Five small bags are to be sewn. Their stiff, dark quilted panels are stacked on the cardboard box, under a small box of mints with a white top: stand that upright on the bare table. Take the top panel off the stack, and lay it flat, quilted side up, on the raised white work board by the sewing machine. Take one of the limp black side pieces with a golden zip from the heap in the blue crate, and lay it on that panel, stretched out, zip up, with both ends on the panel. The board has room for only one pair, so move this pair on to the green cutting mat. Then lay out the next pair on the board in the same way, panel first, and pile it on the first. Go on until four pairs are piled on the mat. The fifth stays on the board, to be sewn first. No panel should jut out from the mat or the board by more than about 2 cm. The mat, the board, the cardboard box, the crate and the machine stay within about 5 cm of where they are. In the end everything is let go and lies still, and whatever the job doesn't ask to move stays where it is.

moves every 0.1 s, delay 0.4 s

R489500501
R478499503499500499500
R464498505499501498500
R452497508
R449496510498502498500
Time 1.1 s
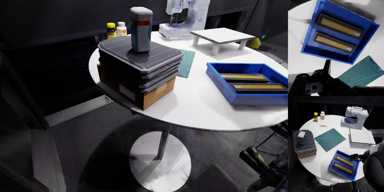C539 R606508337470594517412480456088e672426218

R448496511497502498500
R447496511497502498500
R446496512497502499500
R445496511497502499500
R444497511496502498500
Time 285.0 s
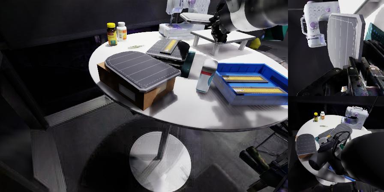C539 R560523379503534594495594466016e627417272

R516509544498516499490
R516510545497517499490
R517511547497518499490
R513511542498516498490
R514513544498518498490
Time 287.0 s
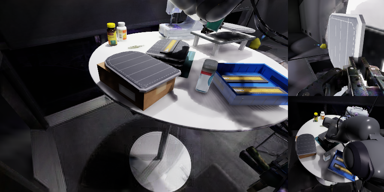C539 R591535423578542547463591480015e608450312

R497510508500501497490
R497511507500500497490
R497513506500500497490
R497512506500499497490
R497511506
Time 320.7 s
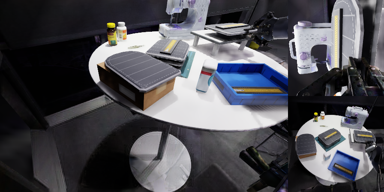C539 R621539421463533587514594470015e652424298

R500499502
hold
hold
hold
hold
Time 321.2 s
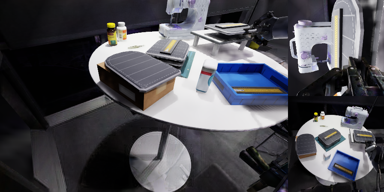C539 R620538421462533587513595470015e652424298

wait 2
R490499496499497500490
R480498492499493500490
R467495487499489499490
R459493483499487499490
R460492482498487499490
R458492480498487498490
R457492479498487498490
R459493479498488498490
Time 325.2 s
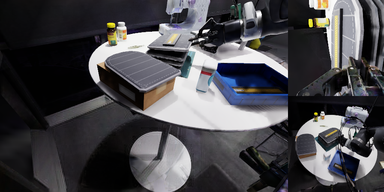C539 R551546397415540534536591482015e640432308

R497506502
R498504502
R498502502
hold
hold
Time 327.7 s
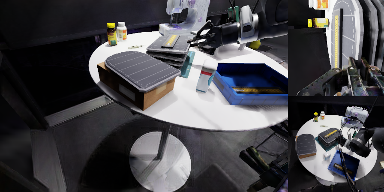C539 R550548398415540535537592485020e640433310

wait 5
R501500499498500496500
R501500499497500492500
R505501497496500491500
R507500495496500491500
R512500493496500493500
R517500491497500495500
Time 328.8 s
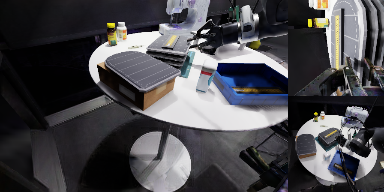C539 R550548398415540535537592485026e640433309

R519498490497495494500
R519496489497491493500
R515493490498485490500
R511491490498482489500
R508492490498479487500
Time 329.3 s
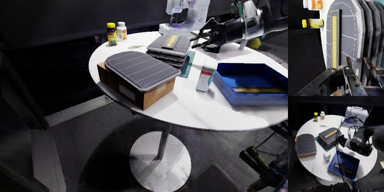C539 R554547396419547534544588483026e639430306

R506492490498479486500
R504493491499480486500
R501493492500481486500
R499495495500484488500
R498496497500488490500
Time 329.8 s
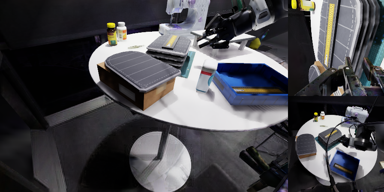C539 R559545392420558517558581494026e640427302

R498498501516477493500
R498500504532464496500
R498501505544453499500
R498501506550448500500
R498501506553445501500
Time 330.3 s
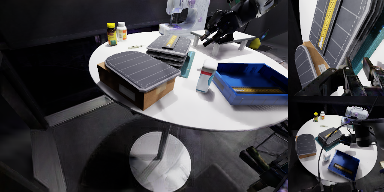C539 R560542388428570501569571511026e638425299

R498501507554444501500
R499501507555443501500
R499502506555443501500
R498503506555443501500
R498505506554442501500
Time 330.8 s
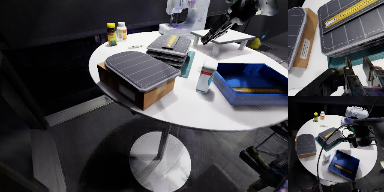C539 R560542387430572499543543579026e639425299

R498506505554442501500
R498505506554443501500
R498504507554443502500
R498504507554444502500
R498504508554444502500
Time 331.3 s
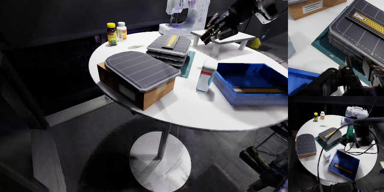C539 R560541387430572500475477594026e641425299

R499504508555444501500
R499504509555445501500e508506510
R499504509556445501500
R499503507540458499540
R499502504525470495540
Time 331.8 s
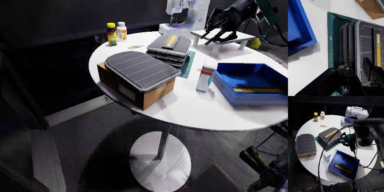C539 R560541386430571498430432522026e643426300

R498499501514477491540
R497495498509479488540
R494490495508479485536
R494488494507480483527
R494486493508482482517
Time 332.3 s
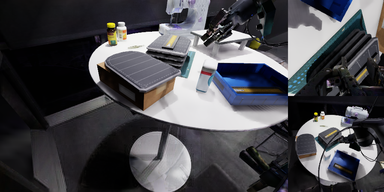C539 R561542385433574495438440449044e644426300

R494486492509483482507
R494486490510483482500
R493487489511483482500
R492488489512483483500
R491488488513484483500
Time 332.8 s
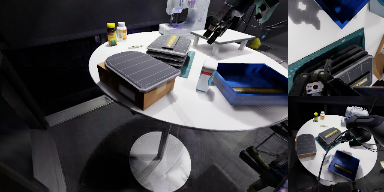C539 R560541380450585486446457428086e640424298

R490489487514484484500
R490490485516484484500
R489491483517484485500
R488491482519484487500
R485492482520484489500
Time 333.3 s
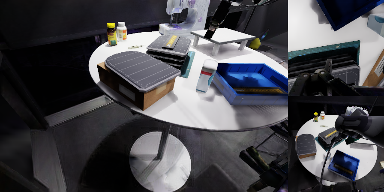C539 R557537372472595489458477412085e635421291

R482493482521483491500
R479494480522483493500
R476495479522482495500
R473497477522481497500
R470498476521480498500
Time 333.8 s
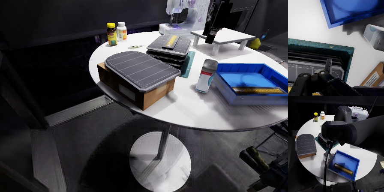C539 R553535363492600503477501403085e631419282

R468500475520480500500
R465501474519479502500
R465503476516480504500
R466503477514481504500
R464506476512480505500
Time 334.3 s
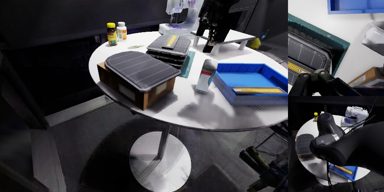C539 R545536354497597525502525403085e629416273

R459509474512478506500
R455514471510477506500
R452520470507477507500
R458518476504481506500
R459520480501483506500
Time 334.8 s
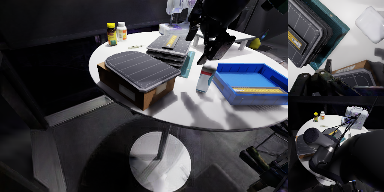C539 R537538345489590542525543414085e628416270

R460518484500485505500
R459516486500486506500
R461515487499487505500
R464513488499489505500
R467511490498491505500
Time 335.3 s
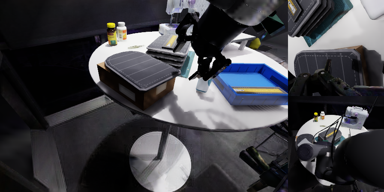C539 R529544336477585547544553427085e625417274

R469509490498492505500
R471508491498493505500e486510514
R472507491498493505500
R473507491498493505500
R473507490498493505500
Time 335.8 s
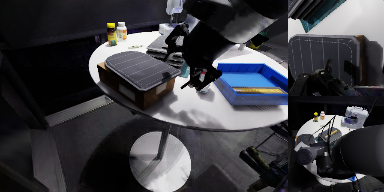C539 R523549333471584546552554434085e622420279

R476506492497494504500
R478505493497496504500
R480504494497496504500
R481503494497496504500
R481502494497496504500
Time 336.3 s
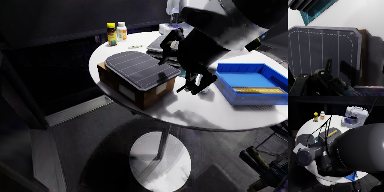C539 R520551332468583546554556437085e620421281

R481502494497497504500
R484502495498498503500
R489503497498499502500
R494502498
R498501500
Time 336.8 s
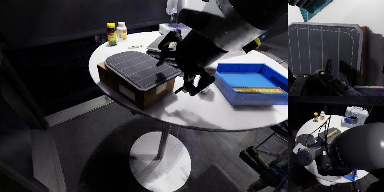C539 R519551331467583545555555438085e619422282

hold
R501498500
R502498500
R502498500
R502498500
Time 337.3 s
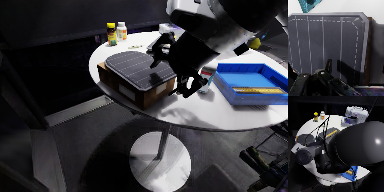C539 R514552330464583542555555437085e617424284

R502498500
R502498500
R502498500
R502498500
R502498500
R502498500
R502498499
R502499499
R502500499
R502501499
R502501499
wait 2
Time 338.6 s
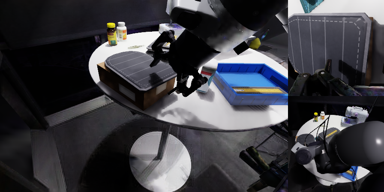C539 R514552331463583542554556437085e617423284

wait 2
R499506501
R497513503
R497518503
R497523503
R496520504
R494515504
